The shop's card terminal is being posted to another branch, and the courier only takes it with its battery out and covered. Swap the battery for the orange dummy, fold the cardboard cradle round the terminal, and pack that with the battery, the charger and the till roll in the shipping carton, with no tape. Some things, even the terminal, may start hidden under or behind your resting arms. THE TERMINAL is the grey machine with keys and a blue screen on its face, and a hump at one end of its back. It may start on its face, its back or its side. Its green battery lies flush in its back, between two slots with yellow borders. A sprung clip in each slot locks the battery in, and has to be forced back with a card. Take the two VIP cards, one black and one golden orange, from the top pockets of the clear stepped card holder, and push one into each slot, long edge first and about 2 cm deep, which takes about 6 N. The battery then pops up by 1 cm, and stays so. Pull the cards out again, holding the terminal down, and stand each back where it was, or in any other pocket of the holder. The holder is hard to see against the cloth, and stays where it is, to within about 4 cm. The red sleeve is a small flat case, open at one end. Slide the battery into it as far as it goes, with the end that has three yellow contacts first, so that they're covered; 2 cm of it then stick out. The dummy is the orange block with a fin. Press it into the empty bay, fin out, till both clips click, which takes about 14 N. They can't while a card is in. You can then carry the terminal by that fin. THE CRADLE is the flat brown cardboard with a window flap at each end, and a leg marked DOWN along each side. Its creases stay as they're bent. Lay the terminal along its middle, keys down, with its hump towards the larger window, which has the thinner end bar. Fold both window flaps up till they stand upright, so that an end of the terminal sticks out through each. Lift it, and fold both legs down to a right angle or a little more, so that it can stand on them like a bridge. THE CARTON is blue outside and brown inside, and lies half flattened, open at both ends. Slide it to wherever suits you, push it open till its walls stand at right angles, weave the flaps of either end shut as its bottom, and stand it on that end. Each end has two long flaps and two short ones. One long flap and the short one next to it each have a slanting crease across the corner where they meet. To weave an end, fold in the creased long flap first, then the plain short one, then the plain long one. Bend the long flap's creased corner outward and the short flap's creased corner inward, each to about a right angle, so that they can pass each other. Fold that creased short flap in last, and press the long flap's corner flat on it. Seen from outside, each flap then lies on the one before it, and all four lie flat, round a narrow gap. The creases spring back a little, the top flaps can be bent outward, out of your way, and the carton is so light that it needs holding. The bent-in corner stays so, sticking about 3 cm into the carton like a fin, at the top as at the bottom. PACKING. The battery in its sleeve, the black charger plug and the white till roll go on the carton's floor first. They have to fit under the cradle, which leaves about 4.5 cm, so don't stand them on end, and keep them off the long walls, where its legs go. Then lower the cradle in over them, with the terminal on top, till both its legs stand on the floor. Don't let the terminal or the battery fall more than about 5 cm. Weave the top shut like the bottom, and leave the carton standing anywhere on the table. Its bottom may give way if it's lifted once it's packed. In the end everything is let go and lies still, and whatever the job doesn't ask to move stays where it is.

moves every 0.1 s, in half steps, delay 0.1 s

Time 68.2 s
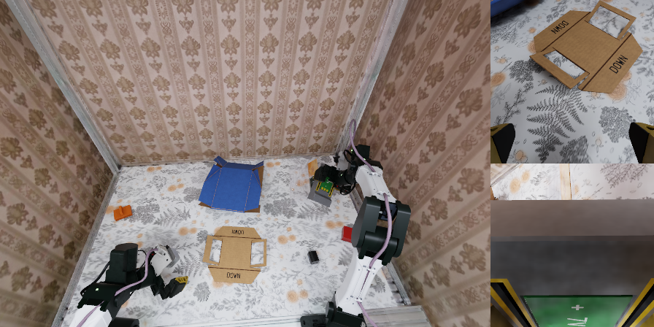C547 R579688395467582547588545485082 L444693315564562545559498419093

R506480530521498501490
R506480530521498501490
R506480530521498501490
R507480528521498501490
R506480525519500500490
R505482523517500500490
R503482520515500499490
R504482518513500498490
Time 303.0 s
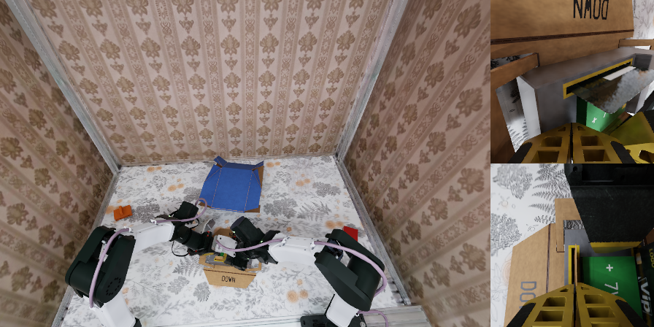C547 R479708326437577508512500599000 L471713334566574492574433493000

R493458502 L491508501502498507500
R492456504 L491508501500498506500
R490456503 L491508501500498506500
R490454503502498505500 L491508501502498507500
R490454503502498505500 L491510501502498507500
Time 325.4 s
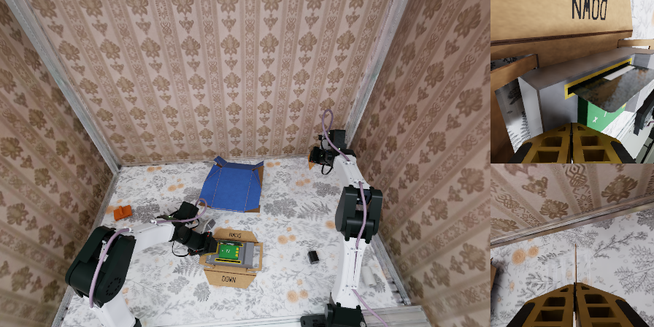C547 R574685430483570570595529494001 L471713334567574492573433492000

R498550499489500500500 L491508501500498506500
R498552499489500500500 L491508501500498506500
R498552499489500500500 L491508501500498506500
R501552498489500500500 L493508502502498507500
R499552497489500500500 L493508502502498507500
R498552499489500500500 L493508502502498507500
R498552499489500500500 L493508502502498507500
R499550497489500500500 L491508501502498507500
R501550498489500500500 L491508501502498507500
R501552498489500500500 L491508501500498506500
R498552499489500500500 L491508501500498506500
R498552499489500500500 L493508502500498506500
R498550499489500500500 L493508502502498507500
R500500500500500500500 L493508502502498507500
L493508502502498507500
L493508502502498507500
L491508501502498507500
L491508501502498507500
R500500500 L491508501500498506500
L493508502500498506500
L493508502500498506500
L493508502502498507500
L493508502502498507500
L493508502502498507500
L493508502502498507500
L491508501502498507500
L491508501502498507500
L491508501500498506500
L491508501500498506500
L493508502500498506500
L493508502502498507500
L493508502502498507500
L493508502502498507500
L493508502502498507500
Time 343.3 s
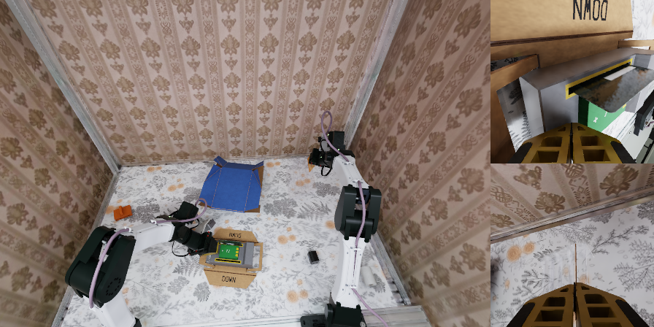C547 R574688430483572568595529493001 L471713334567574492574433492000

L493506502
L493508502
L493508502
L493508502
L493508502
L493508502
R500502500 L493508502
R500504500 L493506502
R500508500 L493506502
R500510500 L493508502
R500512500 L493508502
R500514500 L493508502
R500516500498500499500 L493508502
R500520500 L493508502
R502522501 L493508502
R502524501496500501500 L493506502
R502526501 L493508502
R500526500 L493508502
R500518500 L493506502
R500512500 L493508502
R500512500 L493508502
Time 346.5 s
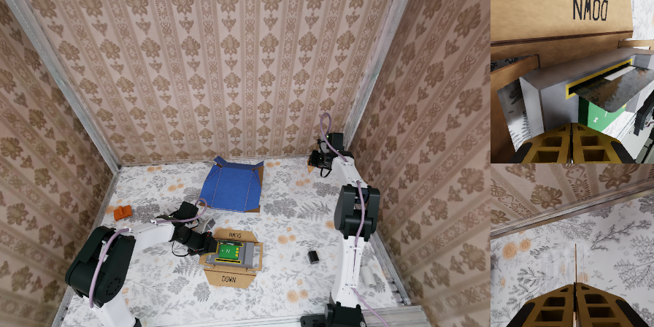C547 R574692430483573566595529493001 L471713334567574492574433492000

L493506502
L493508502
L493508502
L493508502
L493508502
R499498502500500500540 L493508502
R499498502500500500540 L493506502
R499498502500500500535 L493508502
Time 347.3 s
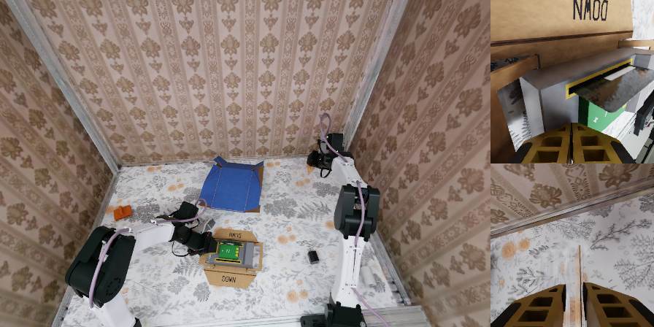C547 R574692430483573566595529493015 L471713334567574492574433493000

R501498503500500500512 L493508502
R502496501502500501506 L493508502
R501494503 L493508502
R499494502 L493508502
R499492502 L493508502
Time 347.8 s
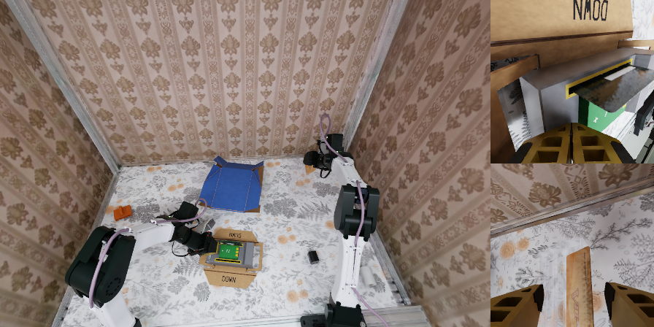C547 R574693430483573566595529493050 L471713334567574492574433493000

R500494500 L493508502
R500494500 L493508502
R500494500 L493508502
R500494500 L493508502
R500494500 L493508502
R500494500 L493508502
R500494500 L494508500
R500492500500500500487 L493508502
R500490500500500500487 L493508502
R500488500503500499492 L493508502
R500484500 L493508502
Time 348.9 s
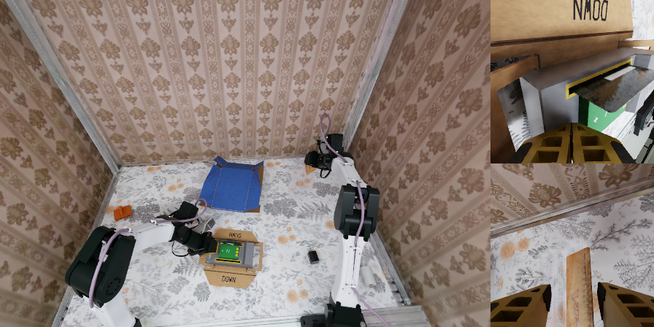C547 R574693430483573566595529493038 L471713334567574492574433493000

R500482500 L493508502
R500480500 L493506502
R500478500 L494508500
R500476500 L493506502
R500474500 L493508502
R500472500504500499500 L493508502
R500464500506500500500 L493508502
R498456499507500498500 L493508502
R498442499511500498500 L493508502
R501426498513500498500 L493508502
R498404495516498497500 L494508500
R494382492520498497500 L493508502
R472378471519488494500 L493508502
R452384451518478492500 L493508502
R436402435514470490500 L493506502
R420422433510462489500 L494508500
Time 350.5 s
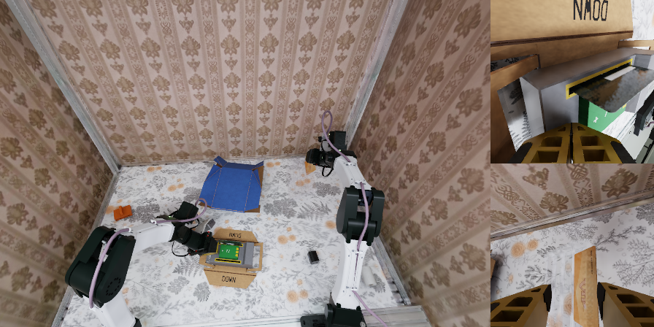C547 R573684426483571568596527497037 L471713334567574492574433493000

R411436434510458491500 L493508502
R412444432509458493500 L493508502
R414448427506458494500 L493508502
R414446427508458494500 L494508500
R415446427508458494500 L494508500
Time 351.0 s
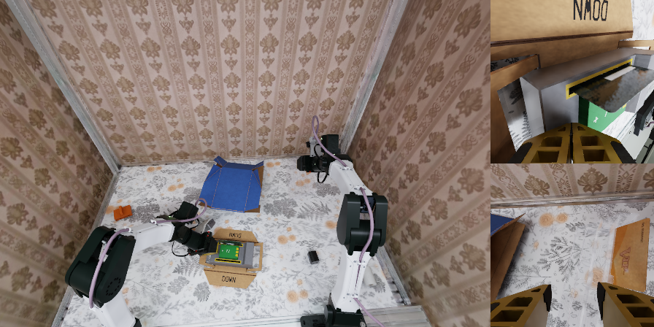C547 R559682414473572564596520518037 L471713334567574492574433493000

R413452422506458494500 L494508500
R414458420506458494500 L493508502
R416464419504460495500 L494508500
R417466417504458495500 L494508500
R417468417502458494500 L494508500
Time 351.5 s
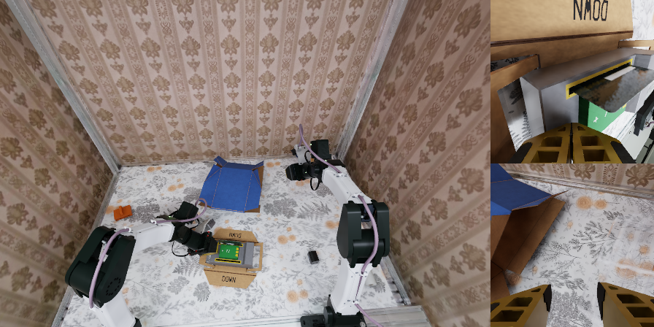C547 R545680403464573558591513539037 L471713334567574492574433493000

R420470414502460494500 L494508500
R419472412501460496500 L494508500
R421476410501460496500 L494508500
R423476413501460496500 L494508500
R423478413499460496500 L494508500
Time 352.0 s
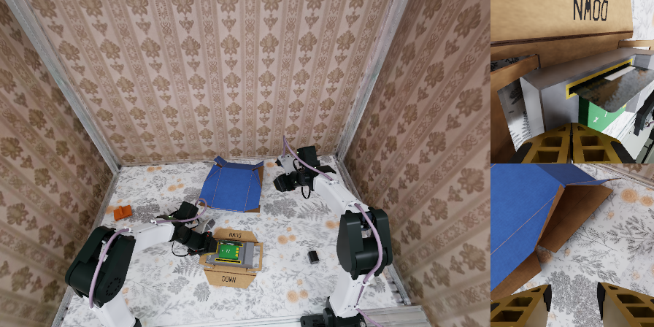C547 R531681391457576549581508558037 L471713334567574492574433493000

R423480411499460496500 L494508500
R425482412499460496500 L494508500
R428486409498460495500 L494508500
R430488411498462495500 L494508500
R432490410498462495500 L494508500
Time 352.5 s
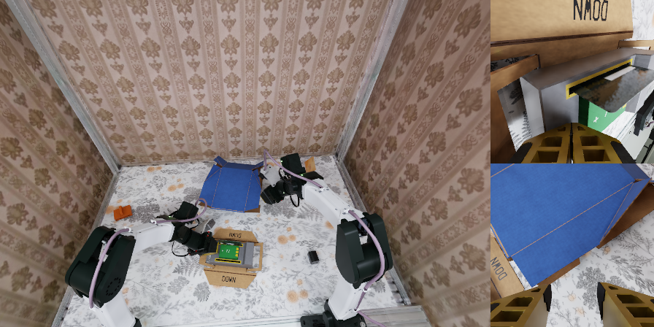C547 R517683378452579538565504575037 L471713334567574492574433493000

R433492408498464495500 L494508500
R436492411498464495500 L493508502
R438492412498464493500 L494508500
R461486435499474496500 L494508500
R464492434499476496500 L493508502
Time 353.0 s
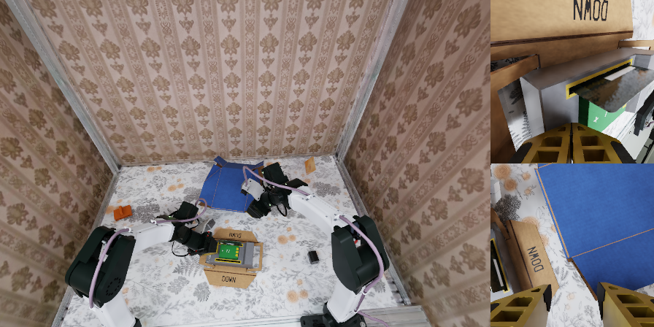C547 R503687365448581526547502588037 L471713334567574492574433493000

R463498432498474493500 L494508500
R450502421499470491500 L494508500
R461494435500476494500 L496508501
R466504439498478493500 L494508500
R466512439497476490500 L494508500
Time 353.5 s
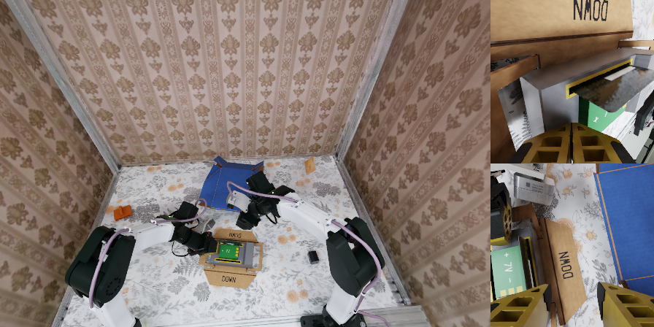C547 R492689355446583518531500595037 L471713334567574492574433493000

R460518435498474489500 L493508502
R465520439495476490500 L494508500
R477530451495482490500 L494508500
R487532464495488490500 L494508500
R488534468495488490500 L494508500
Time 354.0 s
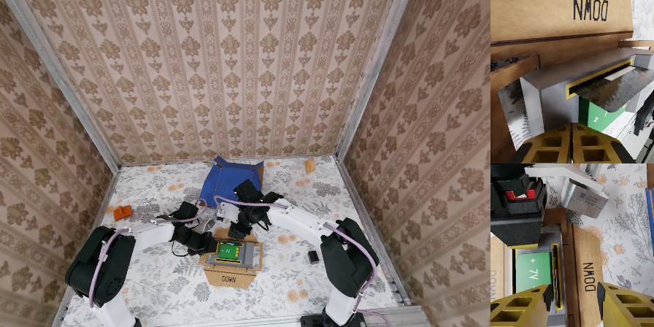C547 R485692346447584511518499598037 L471713334567574492574433493000

R485528471496488492500 L494508500
R487522476498490495500 L494508500
R490516480499492496500 L494508500
R493512483499494497500 L494508500
R496514486 L494508500
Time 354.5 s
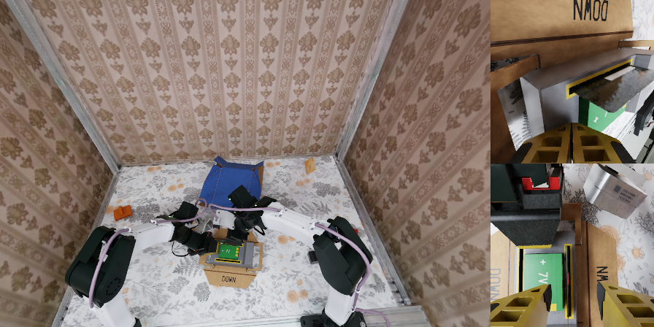C547 R482696343449586507512499599037 L471713334567574492574433493000

R500518489 L494508500
R500520489 L494508500
R499518491 L494508500
R499510491 L494508500
R499506491 L494508500
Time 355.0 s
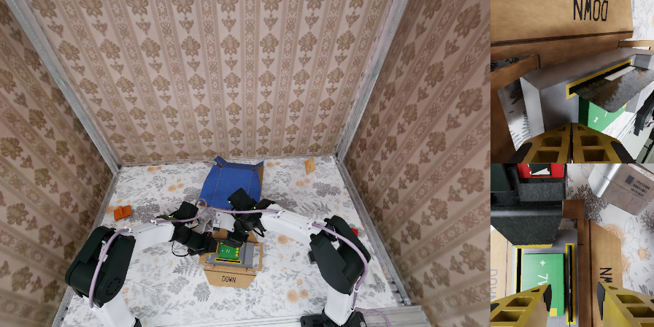C547 R482699342450586507512499599037 L471713334567574492574433493000

R499502491 L494508500
R500502489 L494508500
R500504487 L494508500
R500504487 L494508500
R500504487 L494508500
R502502488 L494508500
R502502488 L494508500
R501502490 L494508500
R501502490 L494508500
R501502490 L494508500
R501502490 L494508500
R501502490 L494508500
R503502491 L494508500
R505502493 L494508500
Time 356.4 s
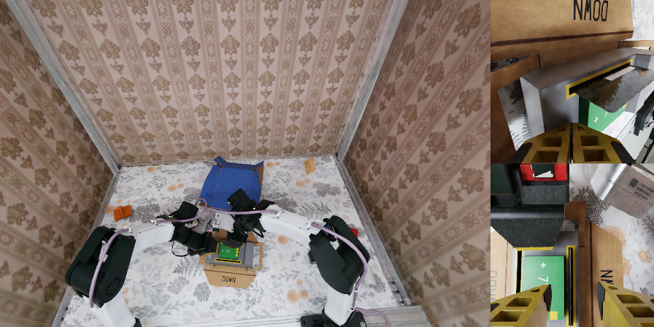C547 R481700342449586507511499599037 L471713334567574492574433493000

R505502493 L494508500
R504502495 L494508500
R504502495 L494508500
R504502495 L494508500
R504502495 L494508500
R504502495 L496508501
R504502495 L496508501
R504502495 L494508500
R503500497 L493508502
L493508502
L494508500
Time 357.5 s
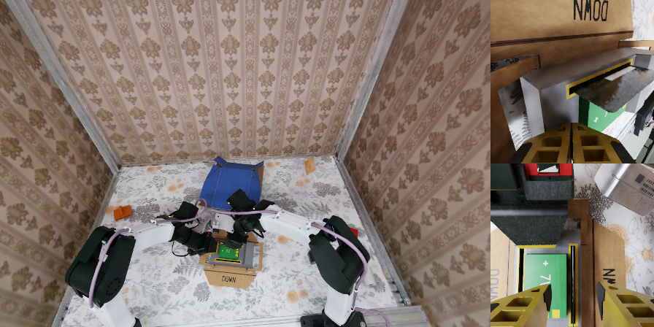C547 R482700341450586506511500599037 L471713334567574492574433493000

L494508500
L494508500
R500506500 L496508501
R500512500 L494508500
R499520502 L494508500
R499528502 L493508502
R496522505 L494508500
R493516508 L496506501
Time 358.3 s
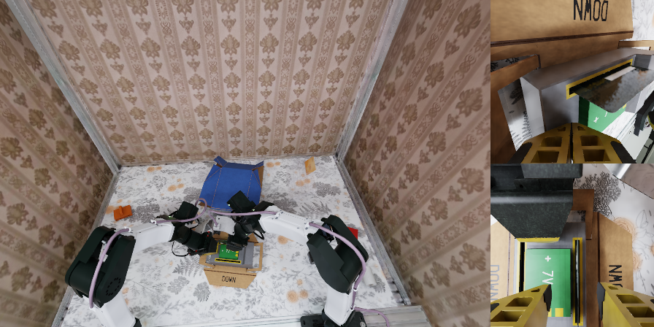C547 R483703340452588504511502599037 L471713334567574492574433493000

R490510511506502506500 L494508500
R492514512506502506500 L494508500
R492516510504502506500 L493508502
R492518512504502506500 L494508500
R490512511504502506500 L496508501
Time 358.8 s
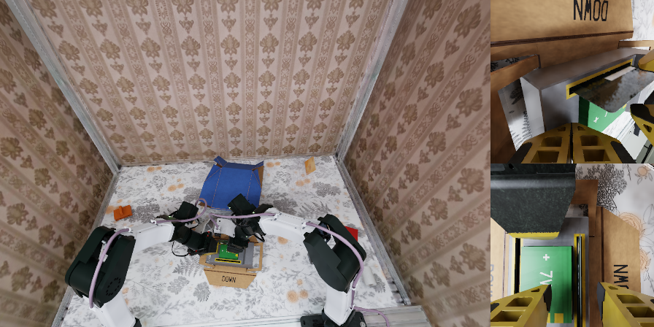C547 R483707340452588504511502599037 L471713334567574492574433493000

R490506511504502506500 L496508501
R490502511504502506500 L494508500
R492500510504502506500 L493508502
R493500508505502504500 L493508502
R493500508 L494508500
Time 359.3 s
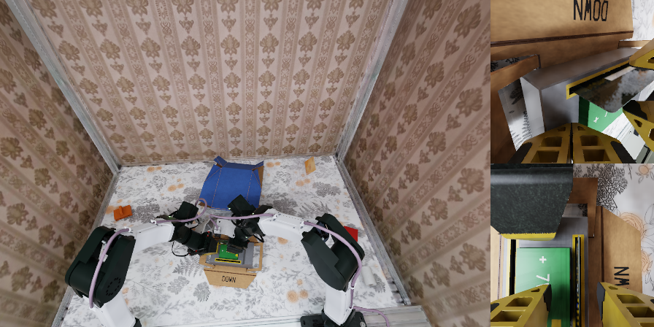C547 R483708340452588504511501599037 L471713334567574492574433493000

R493500508 L494508500
R493500508 L496508501
R493500508505502504500 L494508500
R495500509505502504500 L494508500
R495500509 L493508502
R495498509 L494508500
R492498510505502504500 L494508500
R494498511505502504500 L494508500
R494498511505502504500 L494508500
R492498510505502504500 L496508501
R492498510505502504500 L496508501
R494498511505502504500 L494508500
R492498510505502504500 L493508502
R492498510505502504500 L494508500
R494498511505502504500 L494508500
R494498511505502504500 L494508500
R492498510505502504500 L496508501
R492498510505502504500 L494508500
R494498511505502504500 L494508500
R492498510505502504500 L494508500
R494498511505502504500 L496508501
R492498510505502504500 L494508500
R494498511505502504500 L494508500
R492498510505502504500 L494508500
R492498510505502504500 L496508501
R492498510505502504500 L494508500
R494498511505502504500 L494506500
R494498511505502504500 L494508500
R495498509 L496508501
R495500507 L496508501
R495500507 L494508500
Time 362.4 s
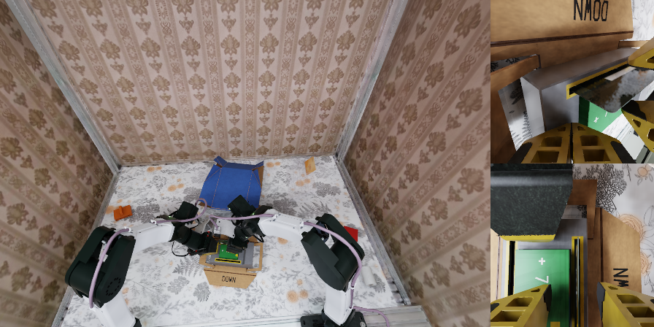C547 R483708341451587505511501599037 L471713334567574492574433493000

R496500505 L493508502
R496500505 L494508500
R496500505 L494508500
R496500505 L494508500
R496500505 L496508501
R498500506 L496508501
R499500504 L494508500
L493508502
L494508500
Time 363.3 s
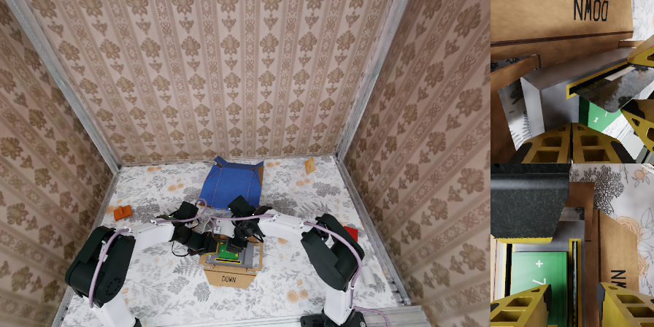C547 R482708341451587506511499599037 L471713334567574492574433493000

R499500502499500502463 L494508500
R499498502499502502463 L496508501
R500500500498500499485 L496508501
L494508500
L494508500
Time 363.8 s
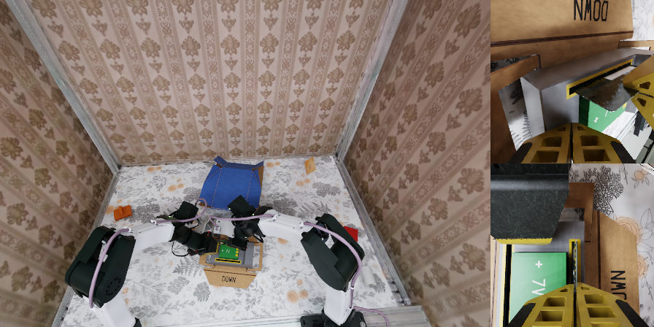C547 R482708341450587506511499599000 L471713334567574492574433493000

L494508500
L496508501
L494508500
L494508500
L494508500
L496506501
L494508500
L494508500
L494508500
L496508501
L494508500
L494508500
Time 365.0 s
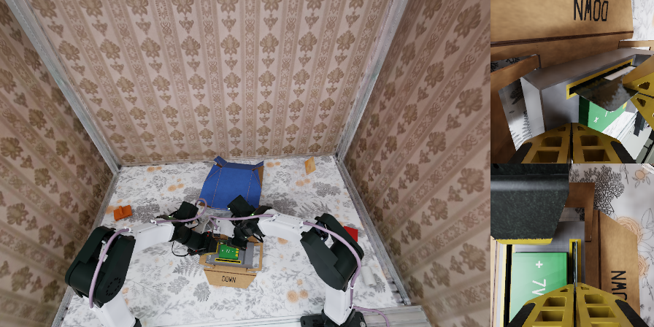C547 R482708341451587505511500599000 L471713334567574492574433493000

L494508500
L494508500
R500498500 L496508501
R500496500 L496508501
R500494500 L494508500
R500494500 L493508502
R500492500 L494508500
R500492500 L496508501
R498490499 L496508501
R498488499 L494508500
R498488499 L493508502
R500486500 L494508500
R500486500 L494508500
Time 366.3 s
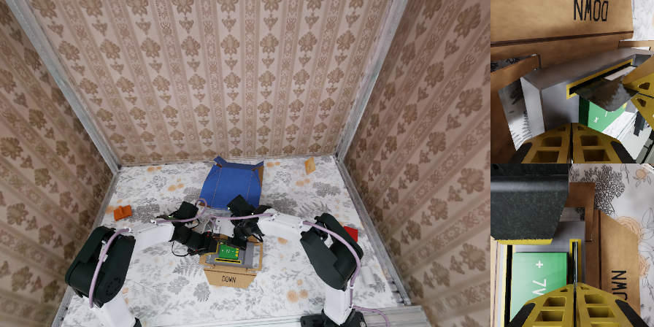C547 R482708341451587505511500599000 L471713334567574492574433493000

R500484500 L494508500
R497482501 L496508501
R497482501 L496508501
R497480501 L494508500
R497478501 L494508500
R497476501 L494508500
R497474501 L494508500
R497472501 L494508500
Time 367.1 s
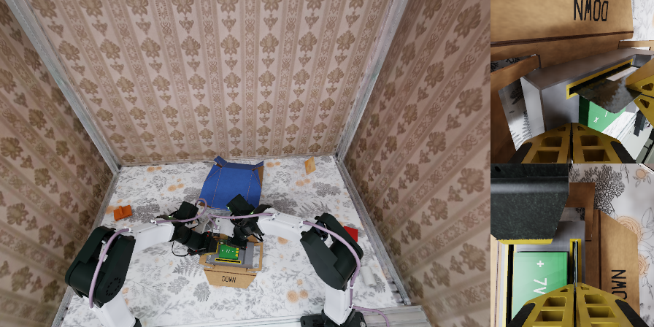C547 R482707341452587505511501599000 L471713334567574492574433493000

R497470501 L494508500
R497468501504500506500 L496508501
R497466501504500506500 L496506501
R497464501504500506500 L494508500
R497462501504500506500 L493508502
R495458502504500506500 L494508500
R495456502504500506500 L496508501
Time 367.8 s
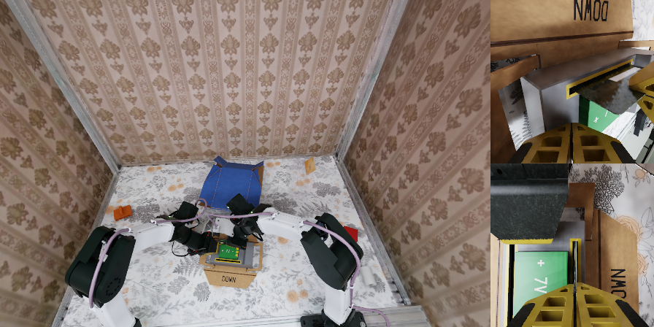C547 R482707341452588504511501599001 L471713334567574492574433493000

R495456502504500506500 L494508500
R497456501504500506500 L494506500
R498458499504500506500 L494508500
R498456499504500506500 L496508501
R497458501506500508500 L494508500
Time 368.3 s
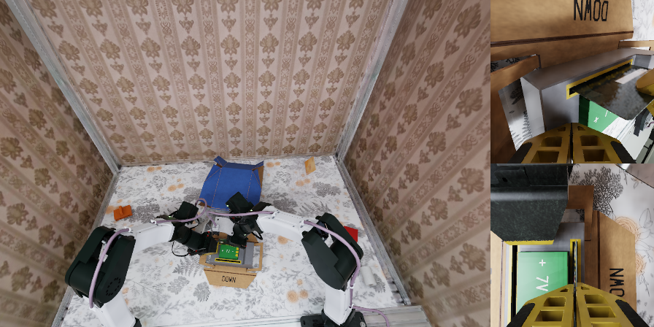C547 R482705341453588504511502599001 L471713334567574492574433493000

R496458501506500508500 L494508500
R496458501506500508500 L494508500
R496460501506500508500 L496508501
R496460501506500508500 L494508500
R496458501506500508500 L494508500
R496460501506500508500 L494508500
R496460501506500508500 L494508500
R496460501506500508500 L494508500
R496460501506500508500 L494508500
R496460501506500508500 L494508500
R496460501506500508500 L494508500
R496460501506500508500 L494508500
R496468501506500506500 L496508501
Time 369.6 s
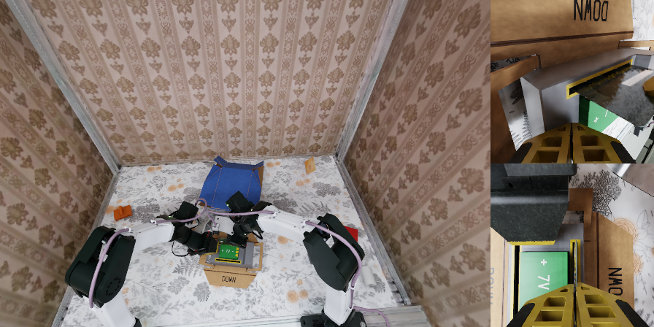C547 R482703341452588504511501599001 L471713334567574492574433493000

R496484499 L494508500
L494508500
L494508500
L496508501
L494508500
L494508500
L494508500
R504492501 L496506501
R506484500 L496504501
R509474499 L496502501
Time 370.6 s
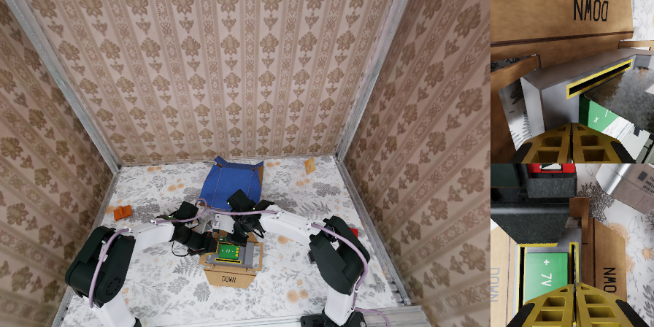C547 R482700341451587506511499599001 L471713334567574492574433493000

R509466499 L496502501
R533458503499510504500 L496500501
R559456508498520506500 L495498502
R568462507496524505500 L495498502
R576478506494528504500 L495496502
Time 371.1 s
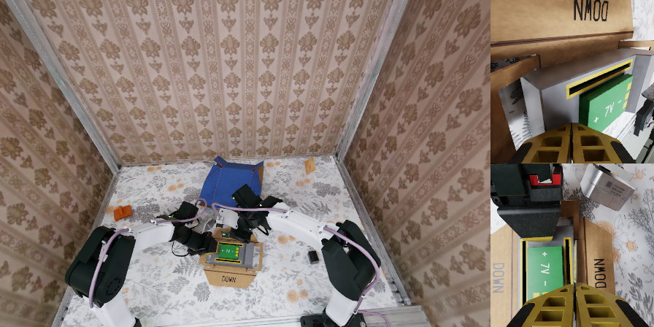C547 R487691343449585511517498599001 L471713334567574492574433493000

R578494507490530505500 L495496502
R578506509488528504500 L495496502
R577502517488532504500 L495494502
R575496521489532507500 L496492501
R567498515489528507500 L496492501
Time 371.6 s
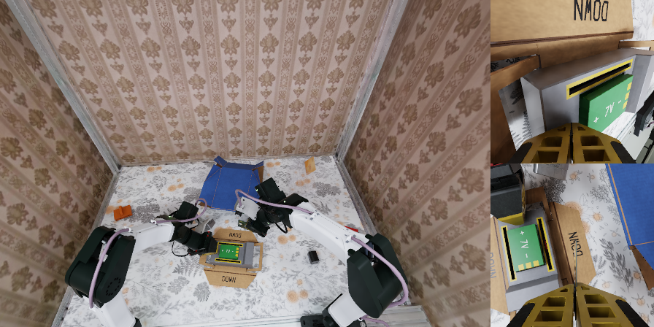C547 R500686347448583520535499594001 L471713334567574492574433493000

R570498518491530507500 L495490502
R571500521491530507500 L495488502
R565502519489528507500 L495486502
R566502523488530509500 L493482502
R565502525490530509500 L493478502
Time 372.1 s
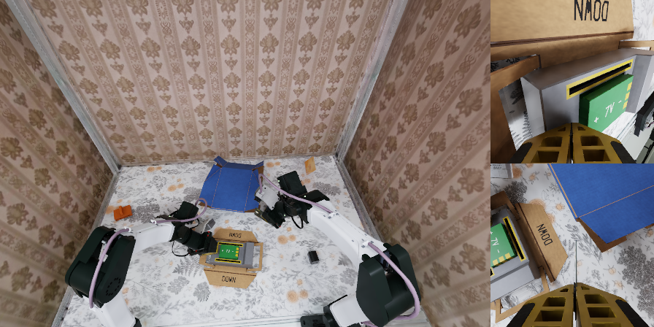C547 R516682356450581532557503582001 L471713334566574492574433493000

R562500524490528509500 L493476502
R564496529492530510500 L491470501
R562492535494530511500 L491464501
R557488535496528511500 L492460499
R557484544496530511500 L489448500
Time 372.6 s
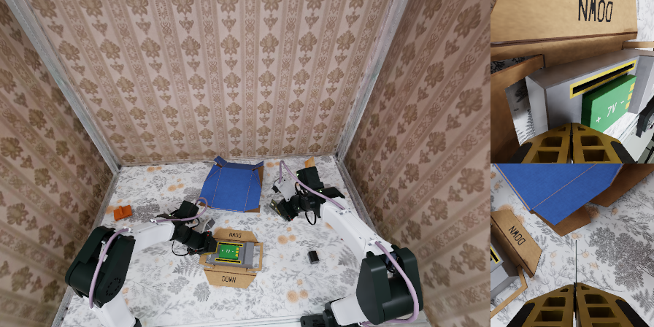C547 R530681362454580539573509568001 L470713334564576492576435493000

R558482551498532512500 L489434500
R554488551496530511500 L492428499502502494500
R557498554494530511500 L497420501506504489500
R558506559492530510500 L508414503508506484500
R555508556494530511500 L516408508509506480500
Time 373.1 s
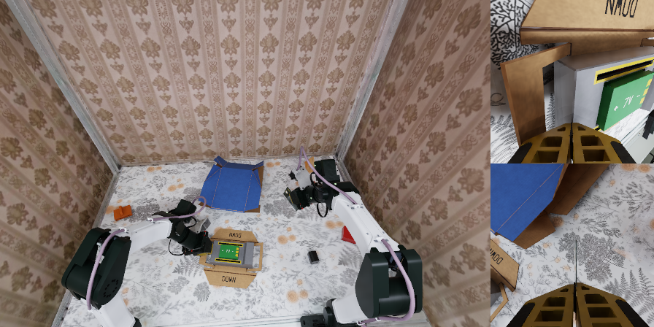C547 R543676371460577549585512550001 L465712333557582491582443498000

R557506561494532511500 L521414512512506479500
R559504566496532511500 L522422510511506476500
R558502569497532509500 L523428508511506476500
R562506571497532509500 L524428509511506476500
R563506573497534509500 L526428509511506476500
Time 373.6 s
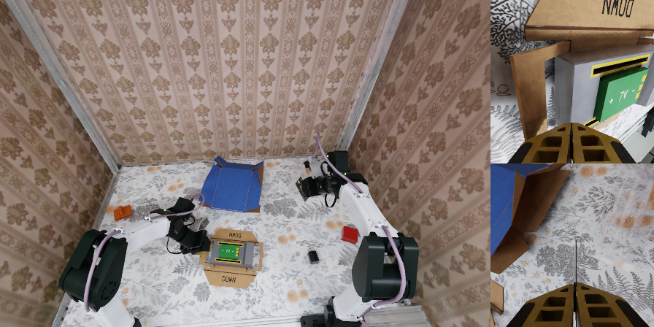C547 R554674381466576555593519531001 L464710333556582491582443498000

R563508573497534508500 L526428509511506476500
R565512579497536508500 L526428509512506477500
R567516581498536506500 L526428509512506477500
R568518584499536504500 L528428510512506477500
R554520562497528501500 L528428510512506477500
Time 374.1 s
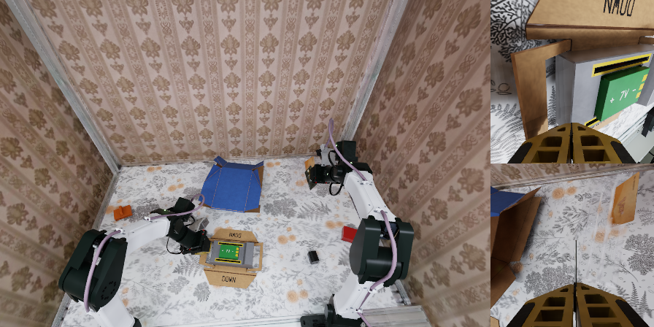C547 R564672394471575560596526513001 L464710333556582490582443498000

R546526557497524501500 L528428510512506477500
R538532554496522499500 L528428510512506477500
R537536556496520499500 L528428510512506477500
R531546543494516498500 L527434508511506476500
R528548529493512495500 L523450500505506479500
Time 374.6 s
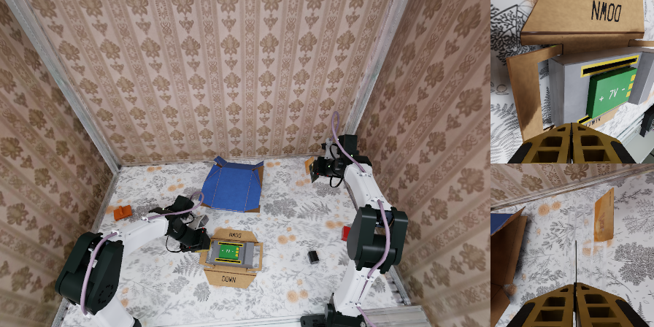C547 R569673402475575561595530501001 L464706335558581494581442495000

R524546523495508496500 L517474493498504482500
R524544523496508494500 L514486490494504487500
R522544523496506494500 L513488492496504488500
R522540523496506494500 L513488494496504488500
R522540523496506494500 L515488495496502488500
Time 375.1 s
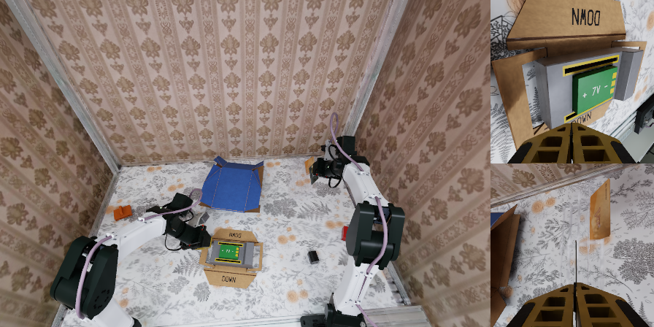C547 R569677403476577559595531498001 L465703335560580495579440493000

R522540523496506494500 L515488495496502488500
R520540520496506494500 L514488496496502488500
R521538518498506495500 L514486496496502488500
R521534518498506495500 L514486496496502488500
R519532517498504495500 L514488496496502488500
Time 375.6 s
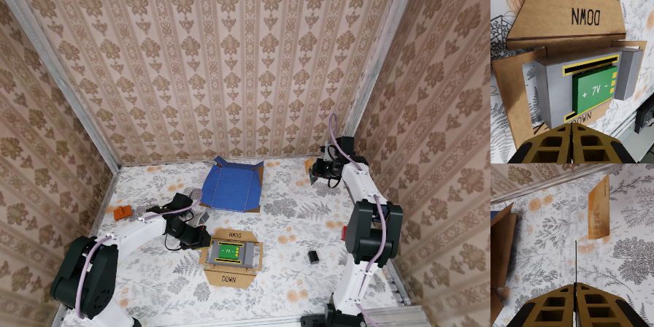C547 R569679403476578558595531498001 L465703335560580495579440492000

R521532518498504495500 L515488495496502488500
R521532518498506493500 L515488495496502488500
R521530518498506493500 L515488495496502488500
R522530516498506493500 L514488496496502488500
R519528517498504493500 L514488496496502488500
R519528517498504495500 L512490496497502490500
R519530517498504495500 L510492497497502490500
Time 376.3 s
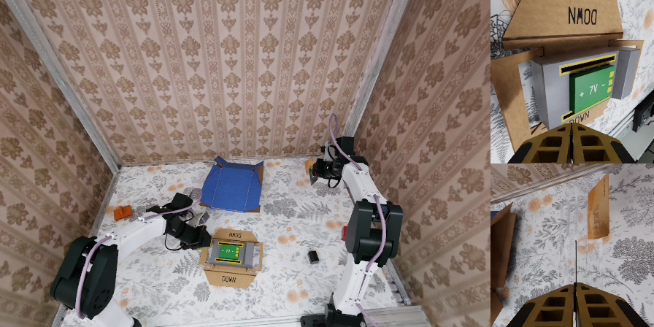C547 R570679403476578558595531498001 L466702335561579494579439492000

R520530516498504495500 L510492497497502490500
R520532516498506493500 L510492497497502490500
R520532516498506493500 L510492497496502492500
R520532516498506493500 L510492497498502493500
R518532515498504495500 L509492499498502493500
R518532515498504495500 L509494499498502493500
R518532515498504495500 L509494499498502493500
R520532516498504493500 L509494499498502493500
R520532516498506493500 L509494499498502493500
R520532516498506493500 L509494499498502493500
R520532516498504493500 L507494498498502493500
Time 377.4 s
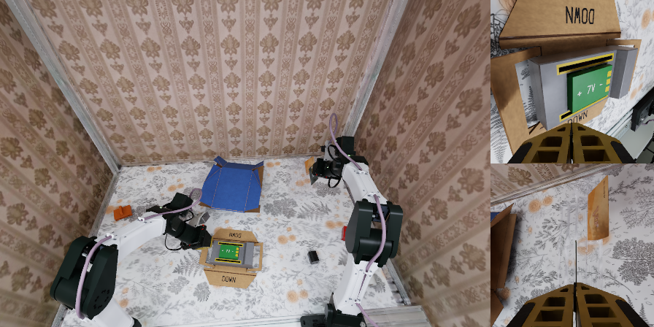C547 R570679404476578558595531498001 L466702335562578494578438492000

R518532515498504495500 L505496498
R518532515498504495500
R520532516498504493500
R500500500500500500500
L500500500
